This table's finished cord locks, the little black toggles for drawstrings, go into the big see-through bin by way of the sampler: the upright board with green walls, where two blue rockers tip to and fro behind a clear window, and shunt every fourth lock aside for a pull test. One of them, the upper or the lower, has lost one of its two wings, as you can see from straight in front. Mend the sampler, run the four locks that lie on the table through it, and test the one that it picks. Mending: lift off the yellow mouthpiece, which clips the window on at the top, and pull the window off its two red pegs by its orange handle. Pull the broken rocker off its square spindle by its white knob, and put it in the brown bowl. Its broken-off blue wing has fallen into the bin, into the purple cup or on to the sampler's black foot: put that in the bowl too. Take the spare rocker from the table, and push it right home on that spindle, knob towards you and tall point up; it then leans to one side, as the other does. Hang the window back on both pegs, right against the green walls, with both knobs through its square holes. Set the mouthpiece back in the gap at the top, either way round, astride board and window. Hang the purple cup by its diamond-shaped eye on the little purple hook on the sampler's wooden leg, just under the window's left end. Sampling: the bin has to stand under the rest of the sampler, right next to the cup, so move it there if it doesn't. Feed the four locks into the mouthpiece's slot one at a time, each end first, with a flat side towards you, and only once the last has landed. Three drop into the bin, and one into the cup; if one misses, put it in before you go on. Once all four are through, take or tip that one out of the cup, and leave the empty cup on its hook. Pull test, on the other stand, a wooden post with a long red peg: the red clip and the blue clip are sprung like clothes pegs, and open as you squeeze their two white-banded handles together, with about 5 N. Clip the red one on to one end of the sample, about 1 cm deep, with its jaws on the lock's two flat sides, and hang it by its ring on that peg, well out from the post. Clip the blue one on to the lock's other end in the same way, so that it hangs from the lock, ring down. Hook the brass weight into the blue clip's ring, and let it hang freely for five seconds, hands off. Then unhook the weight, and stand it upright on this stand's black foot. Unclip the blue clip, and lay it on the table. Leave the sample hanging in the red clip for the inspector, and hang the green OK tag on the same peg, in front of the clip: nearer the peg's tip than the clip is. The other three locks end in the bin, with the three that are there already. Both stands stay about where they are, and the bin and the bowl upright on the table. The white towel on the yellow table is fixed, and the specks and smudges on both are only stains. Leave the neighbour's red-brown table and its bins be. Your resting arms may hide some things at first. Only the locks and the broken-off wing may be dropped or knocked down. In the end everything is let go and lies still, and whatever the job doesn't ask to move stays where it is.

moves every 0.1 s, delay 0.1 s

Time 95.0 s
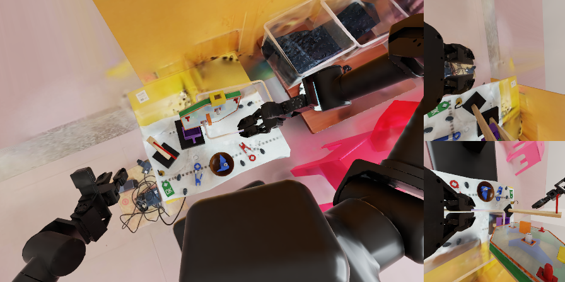C575 R528696308430571488474491596003e606574302 L408695269485577562597500524027e401597160

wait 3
R501500499500500500532
R501500499500500500532
R500500500500500500527
R499500501500500501512
hold
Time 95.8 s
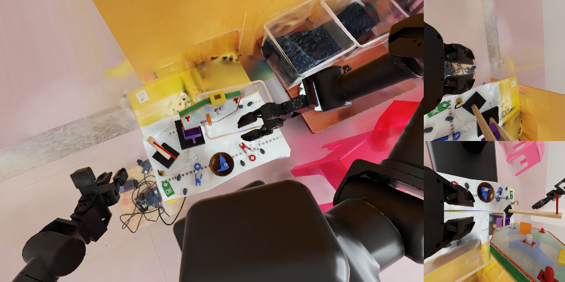C575 R528696307431571487474491596031e606574302 L408695269485577562597500524027e401597160

hold
R499499502
R500499502
R511488503
R522476505
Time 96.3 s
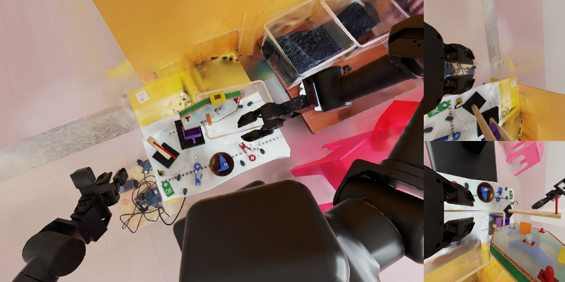C575 R529695307430570487473491596034e607573301 L408695269485577562597500524027e401597160

R522468495499507498500
R517466482498513497500
R509472470496515496500
R505480469496517495500
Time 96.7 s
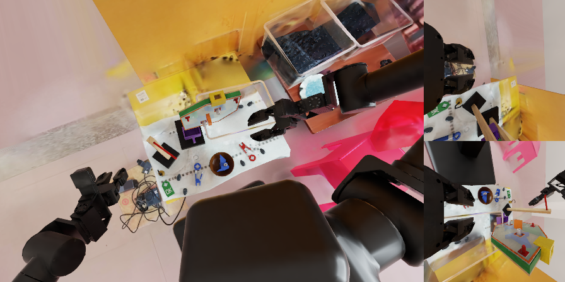C575 R536684304431572494485494599034e611561295 L408695269485577562597500524027e401597160

R505492473496517494500e500479488
R507501478495516493500e502489492
R509510486495516493500
R509514490495516492500
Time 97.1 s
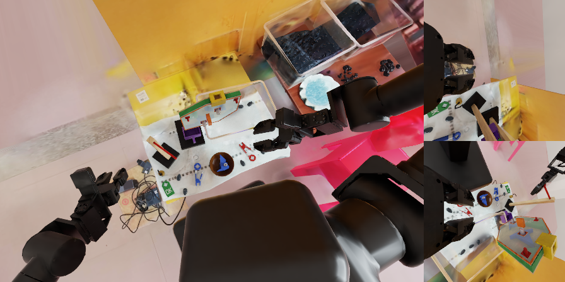C575 R539682295438578506509500600034e611553291 L408695269485577562597500524027e401597160

R512520492494516491500
R511521493495515492500
R512524496495515492500
R512526496494515491500
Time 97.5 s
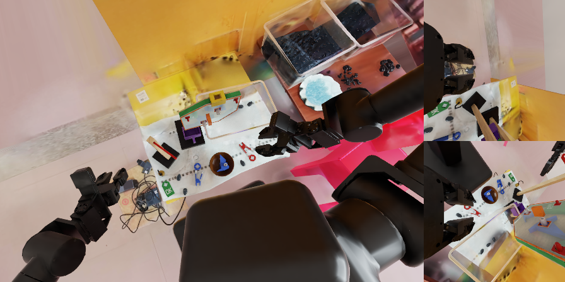C575 R544690294451586514533504594034e610557293 L408695269485577562597500524027e401597160

R512527498495515491500
R512527500495515492500
R512527500495515492500
R513527501496515491500
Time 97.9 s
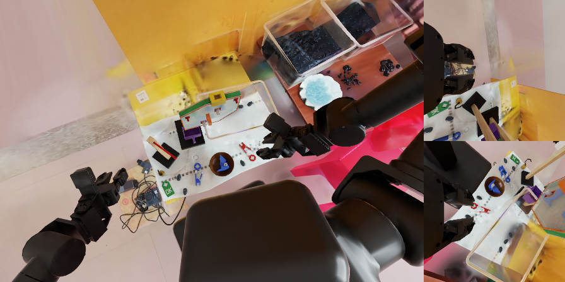C575 R549699293464592516552506585034e610564297 L408695269485577562597500524027e401597160

R507516500497508495500e503518504
R505514499497507496500e504516502
R507516502497510495500
R508517501498509494500
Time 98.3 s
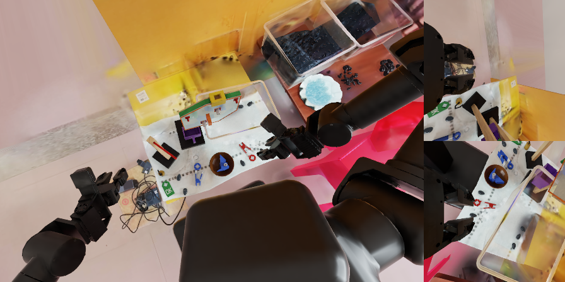C575 R554708292476596516567504574034e610572300 L408695269485577562597500524027e401597160

R504510501499505497500
R503508501499504498500
R504508502499505497500
R504508502499505497500
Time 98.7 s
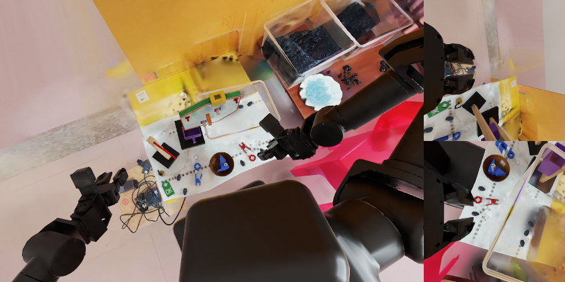C575 R556713292483597515573503568034e609577301 L408695269485577562597500524027e401597160

R502507502499504498500
R503507502499504498500
R504507502499504497500
R504507502499504497500
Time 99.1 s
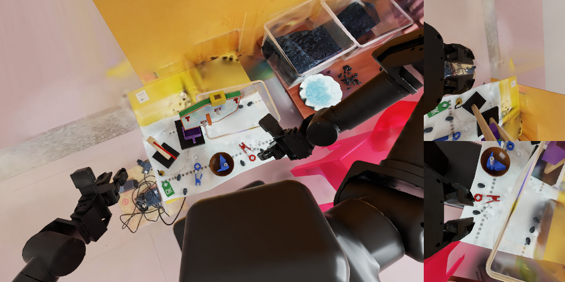C575 R558715292487598514577501564034e607579302 L408695269485577562597500524027e401597160

R501505503
R500502503
R500501502
hold
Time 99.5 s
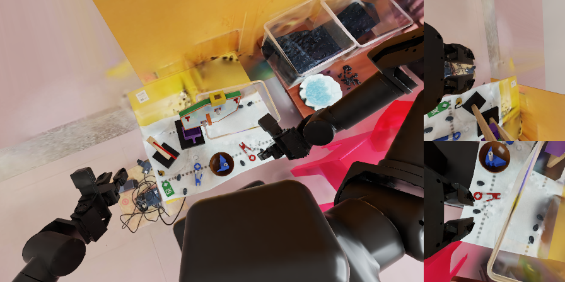C575 R558717292489599513579500562034e606581303 L408695269485577562597500524027e401597160

hold
R500500502
R500500502
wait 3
R498506502501502500495
R497511503500503500495
R498511500
R499509501
R499508500
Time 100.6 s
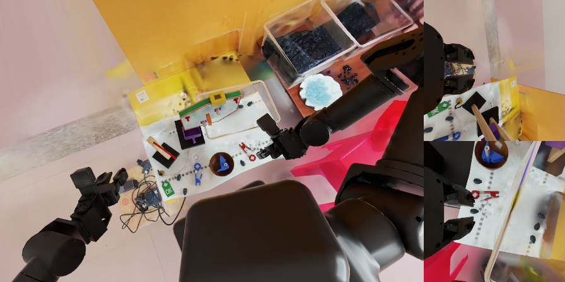C575 R557720293490599514580500559031e605584304 L408695269485577562597500524027e401597160

R499508501
R499508501
R500508500
R500507500
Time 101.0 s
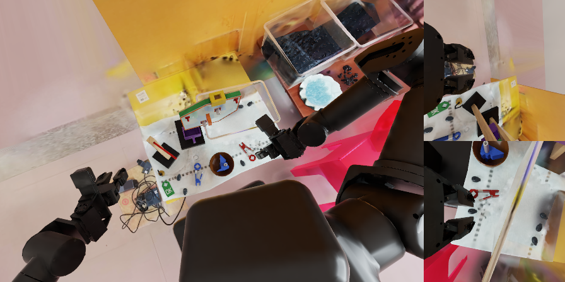C575 R557723294490599514580500559030e603586305 L408695269485577562597500524027e401597160

R499504500
hold
hold
hold
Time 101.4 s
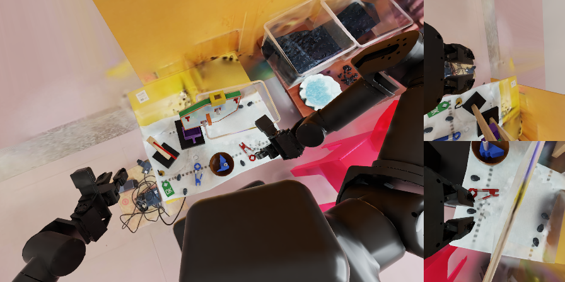C575 R557725294490599514580500560030e602587305 L408695269485577562597500524027e401597160

hold
R500500499500500500470
R500500499500500500470
R500500499500500500478
R502501500500500500485
